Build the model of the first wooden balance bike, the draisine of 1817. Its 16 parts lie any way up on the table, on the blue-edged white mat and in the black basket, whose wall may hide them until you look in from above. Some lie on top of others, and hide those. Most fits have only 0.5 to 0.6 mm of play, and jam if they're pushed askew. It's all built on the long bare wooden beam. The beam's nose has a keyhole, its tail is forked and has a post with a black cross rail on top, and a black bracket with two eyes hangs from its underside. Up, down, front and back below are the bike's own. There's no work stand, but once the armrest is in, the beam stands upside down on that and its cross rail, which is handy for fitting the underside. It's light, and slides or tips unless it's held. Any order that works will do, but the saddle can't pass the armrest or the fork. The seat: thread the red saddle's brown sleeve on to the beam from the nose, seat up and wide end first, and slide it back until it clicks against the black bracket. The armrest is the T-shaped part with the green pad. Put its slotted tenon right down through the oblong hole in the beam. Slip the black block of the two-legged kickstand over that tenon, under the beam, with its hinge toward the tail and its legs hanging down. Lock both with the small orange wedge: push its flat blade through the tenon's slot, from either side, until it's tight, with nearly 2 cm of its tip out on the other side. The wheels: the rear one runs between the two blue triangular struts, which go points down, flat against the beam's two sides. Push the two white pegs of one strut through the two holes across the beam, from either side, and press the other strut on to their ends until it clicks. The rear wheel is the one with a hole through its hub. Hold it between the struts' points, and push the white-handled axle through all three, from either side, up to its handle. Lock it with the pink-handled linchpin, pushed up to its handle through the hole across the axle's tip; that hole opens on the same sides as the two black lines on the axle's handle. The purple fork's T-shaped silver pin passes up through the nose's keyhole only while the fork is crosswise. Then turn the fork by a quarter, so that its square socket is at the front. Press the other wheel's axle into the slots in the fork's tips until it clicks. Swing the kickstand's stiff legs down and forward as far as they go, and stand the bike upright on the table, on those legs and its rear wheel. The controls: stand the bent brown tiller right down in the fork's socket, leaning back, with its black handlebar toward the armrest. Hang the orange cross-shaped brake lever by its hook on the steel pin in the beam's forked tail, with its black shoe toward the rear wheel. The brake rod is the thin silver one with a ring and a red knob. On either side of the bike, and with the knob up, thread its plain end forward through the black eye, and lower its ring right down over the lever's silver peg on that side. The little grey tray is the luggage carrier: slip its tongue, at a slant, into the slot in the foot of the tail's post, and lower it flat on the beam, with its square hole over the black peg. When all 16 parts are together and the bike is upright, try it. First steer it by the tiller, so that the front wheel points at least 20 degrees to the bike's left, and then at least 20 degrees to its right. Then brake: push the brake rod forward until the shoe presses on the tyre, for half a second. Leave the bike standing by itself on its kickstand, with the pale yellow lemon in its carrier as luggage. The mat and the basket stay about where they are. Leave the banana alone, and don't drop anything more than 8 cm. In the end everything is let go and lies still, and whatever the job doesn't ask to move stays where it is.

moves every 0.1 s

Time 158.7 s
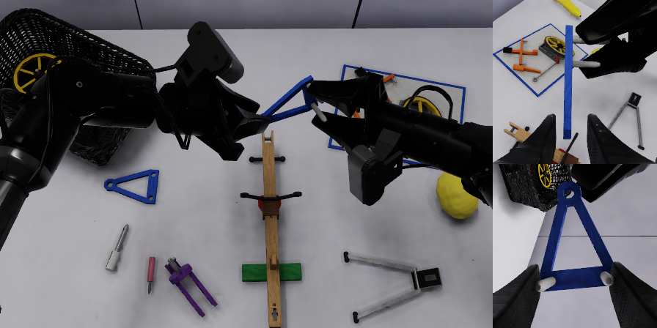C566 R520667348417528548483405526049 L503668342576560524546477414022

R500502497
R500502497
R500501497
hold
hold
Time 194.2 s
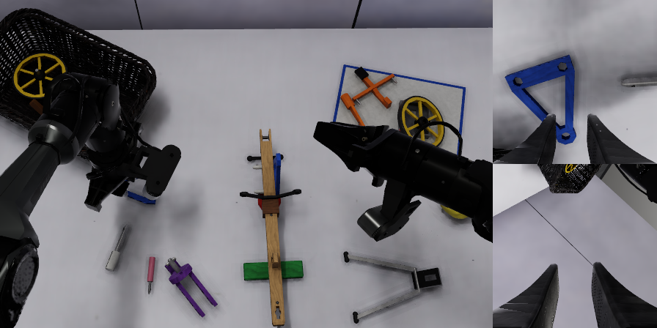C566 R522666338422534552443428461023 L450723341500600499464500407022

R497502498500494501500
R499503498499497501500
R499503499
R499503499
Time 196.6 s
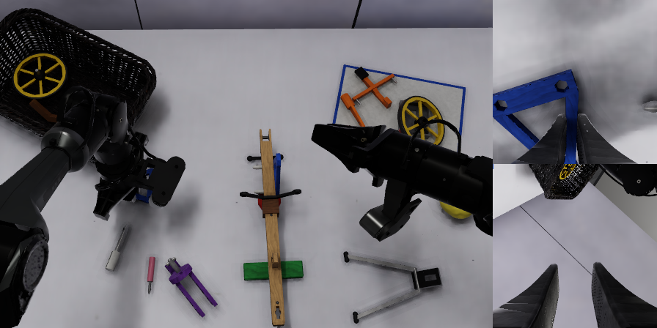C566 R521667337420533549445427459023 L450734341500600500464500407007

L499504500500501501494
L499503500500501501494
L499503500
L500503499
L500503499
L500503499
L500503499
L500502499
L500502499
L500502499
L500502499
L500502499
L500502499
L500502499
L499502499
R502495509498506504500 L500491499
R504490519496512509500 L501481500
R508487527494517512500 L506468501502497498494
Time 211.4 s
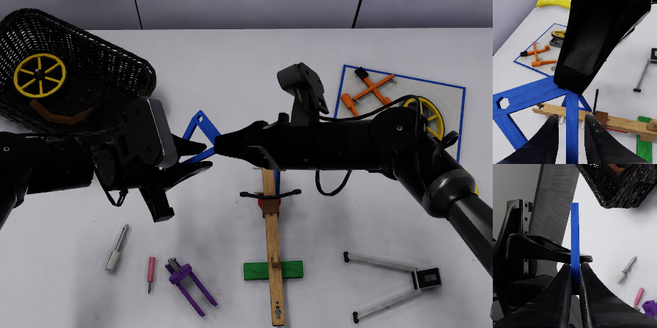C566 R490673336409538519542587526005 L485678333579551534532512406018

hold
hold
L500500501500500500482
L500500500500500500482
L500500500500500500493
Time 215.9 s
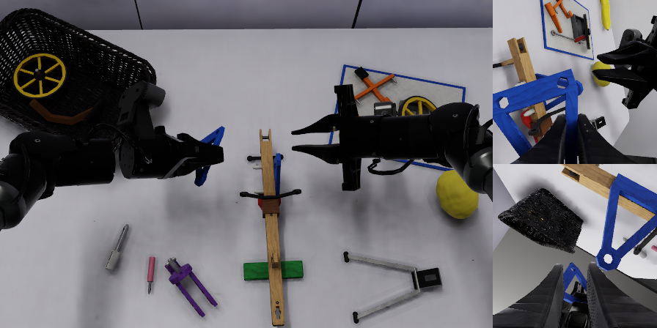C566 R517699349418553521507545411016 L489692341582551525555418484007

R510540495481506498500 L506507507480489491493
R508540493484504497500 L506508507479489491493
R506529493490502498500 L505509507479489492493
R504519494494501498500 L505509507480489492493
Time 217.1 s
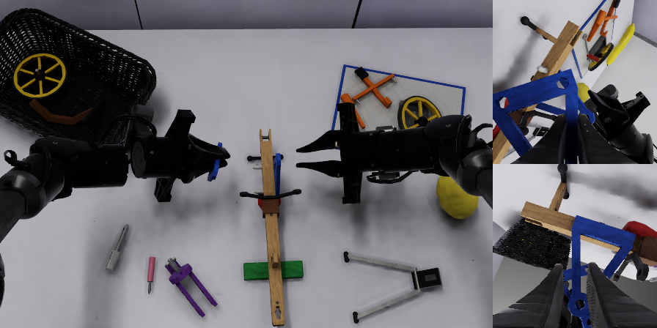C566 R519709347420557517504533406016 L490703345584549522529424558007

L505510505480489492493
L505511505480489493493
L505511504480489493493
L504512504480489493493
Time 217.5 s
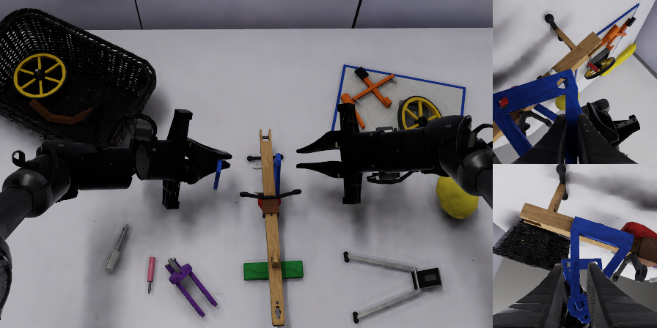C566 R519709347420558517504533406016 L491707346585548521514441579007

L504512505480489493493
L503513505479488493493
L508513505479489493493
L512512505481489494493
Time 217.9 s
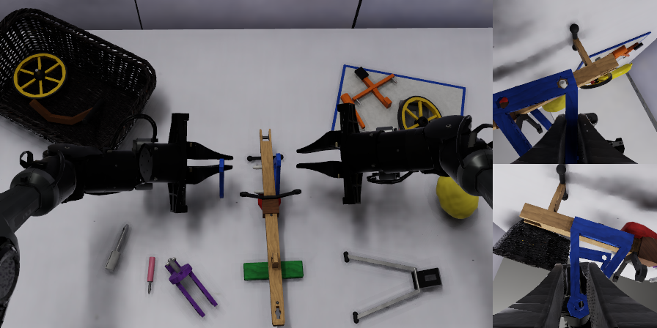C566 R519709347420558517504533406016 L492712347585548521501459591007

L511508504487492496493
L511504504493495498493
L510502505498497499493
L511502506
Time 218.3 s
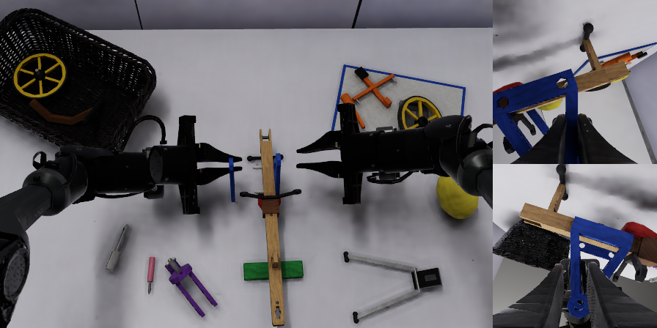C566 R519709347420558517504533406016 L496713347586547521495468594007

L511501505
L510501505
L510501505
L508502505500499501493
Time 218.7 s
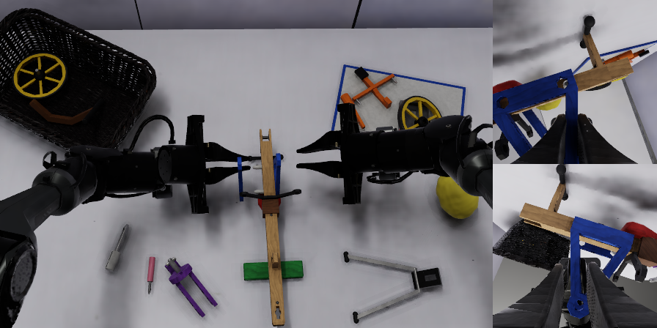C566 R519709347420558517504533406016 L498713347586547521495467594007

L505502504
L502501504
L501501504
L501501503
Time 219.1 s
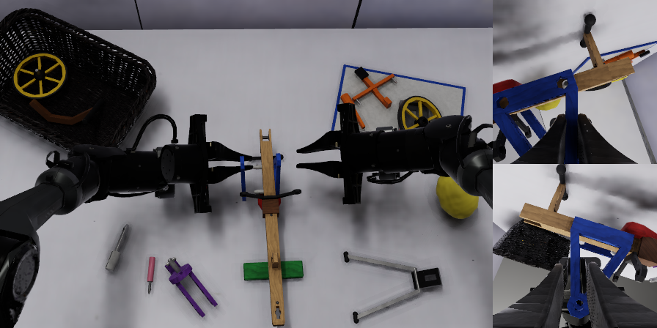C566 R519709347420558517504533406016 L499713348586547521495468595007

L501502503
L501502502
L501501502
hold
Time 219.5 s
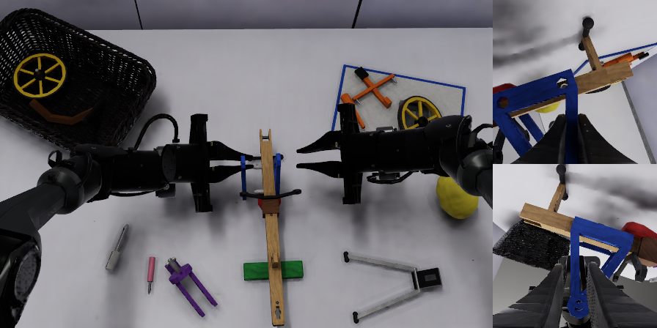C566 R519709347420558517504533406016 L499714348585547521495468594007

hold
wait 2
R492505501
R486509502
R484509503
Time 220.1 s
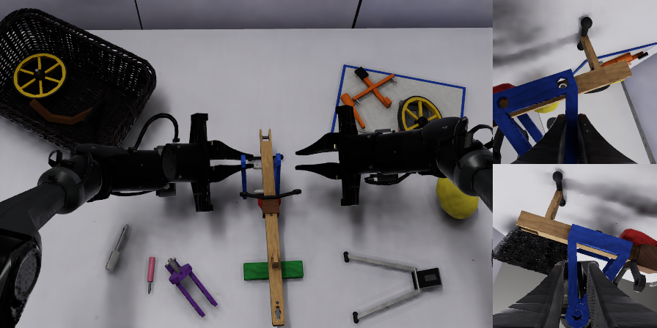C566 R518712347421559516504531405016 L499714348585547521494467594007

R482507504
R483503505502499502500
R484502505503499502500
R486501505503499502500
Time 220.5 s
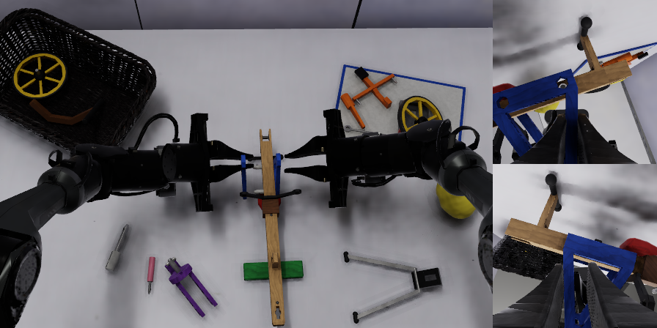C566 R514715347420558516504531405016 L499714348585547521494467594007

R487500505503500501500
R489498504
R489498504
R488499504
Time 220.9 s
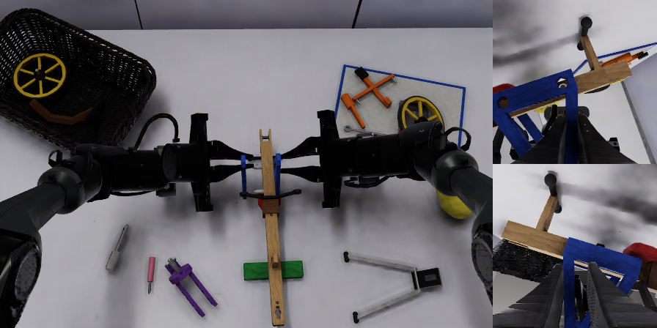C566 R512716348421559516504531405016 L499714348585547521494467594007

R489499504
R491498504
R493496503
R494495503502499502485
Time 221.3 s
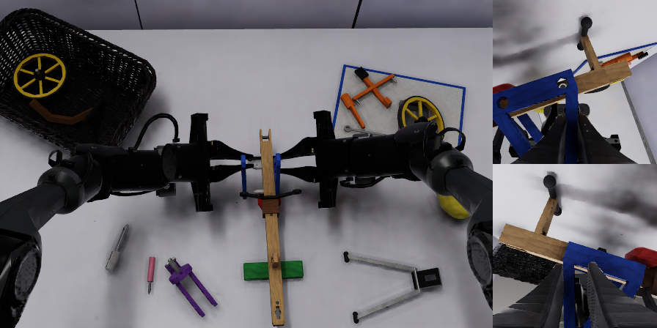C566 R511717348421559516503531405010 L499714348585547521494467594007

R494495503502499502485
R494495503
R494495501
R496496500
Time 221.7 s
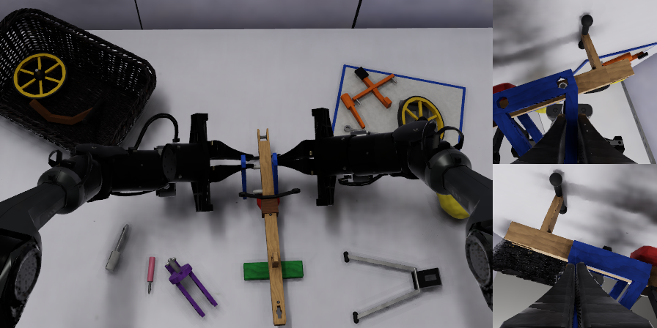C566 R510716349420558517503533406000 L499714348585547521494467594007

R497498499
R499499499
hold
hold
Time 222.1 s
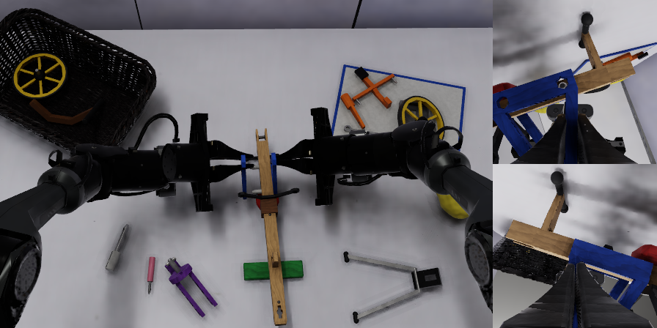C566 R510716349420557517503533406000 L499714348585547521494467594007

hold
R499499499500500500519
R499499499500500500519
R500500499500500500513
R501500500
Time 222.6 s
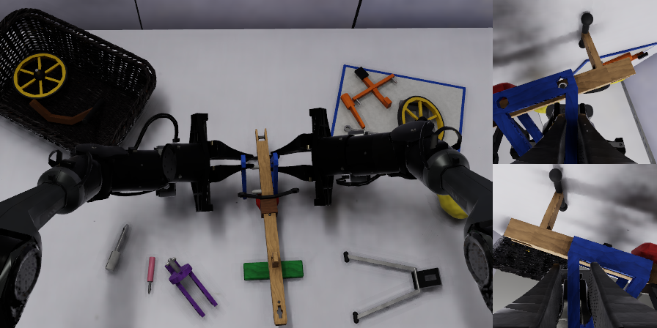C566 R510716349420557517504533406019 L499714348585547521494467594007

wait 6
R497500500500499500500
R494499500499497500500
R493499500499497500500
R495500499499497500482
R497502498499498499482
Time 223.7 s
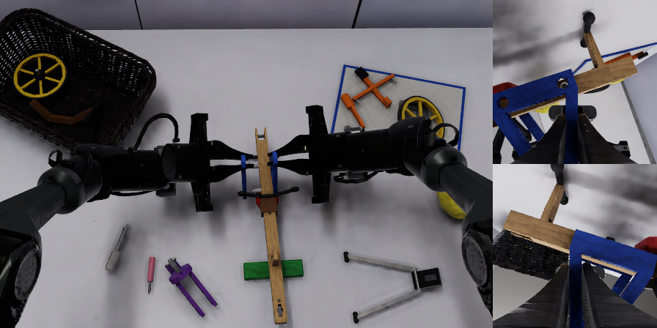C566 R508715349419556515505533406007 L499714348585547521494467594007

R499503499499499499494
R499503499499499499494
R499502500499499499494
R499503500
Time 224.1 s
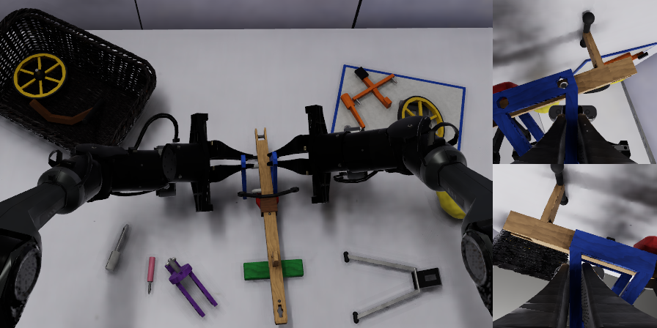C566 R508715349419557515506533406007 L499714348585547521494467594007

R499503499
R499502499
R499502499
R500502499
R500502499
R500502499
R500502499
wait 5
L501499500500498500493
L502499500500497500493
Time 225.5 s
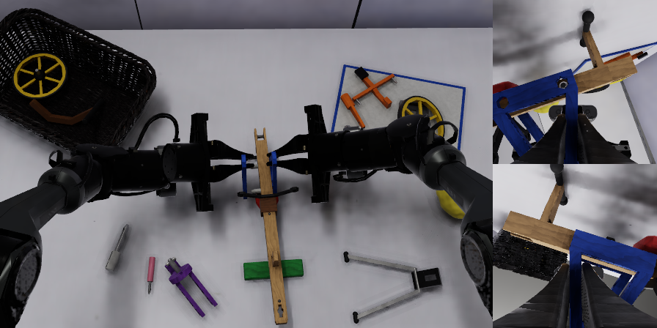C566 R508715349419557514506533406007 L499714348585547522494467594007

L502499500500496501493
L502499500499496501493
L502499500499497501493
L503499500
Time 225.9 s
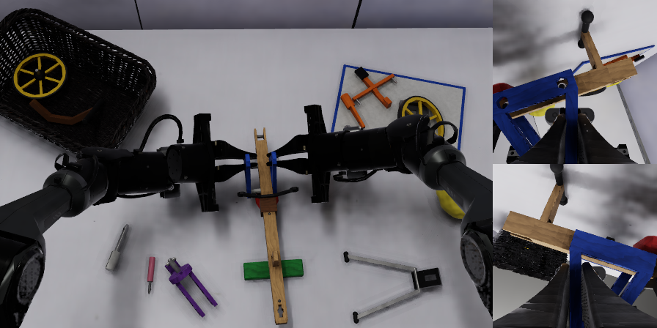C566 R508715349419557514506533406007 L501714349584548524491467594007

L504499499
L505498500
L504498500
L504498500
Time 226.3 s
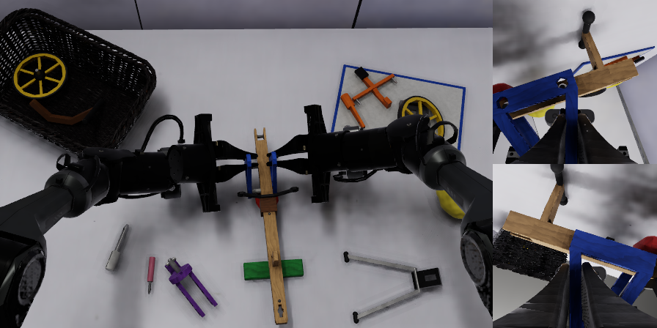C566 R508715349419557514507533406007 L501714349584549525491468594007

L504498500
L504498500
L504498499
L504498500
L504498499
L504498499
L504498499
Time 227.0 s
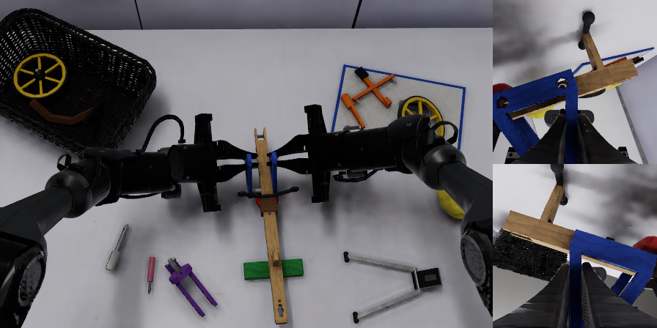C566 R508715349419557514507533406007 L501714349583549525491468594007

L504498499
L503498499
L503498499
L504498499
L502498499
L500498499
L499498498
L498497498
L498498498
L498498498
L498498498
L498498498
L498498498
L498498498
L498499498
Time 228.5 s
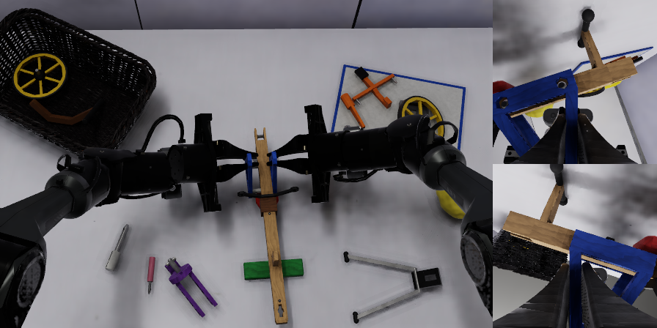C566 R508715349419557514506533406007 L501714349584549525490468594007

L498499499
L498500500
L498500500
hold
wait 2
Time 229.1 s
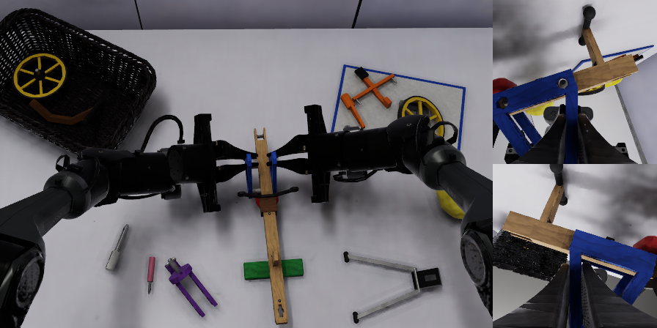C566 R508715349419557514506533406007 L501713349584548525490468594007

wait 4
L502500500
L504500501
L505500501
L507500501
L508500502
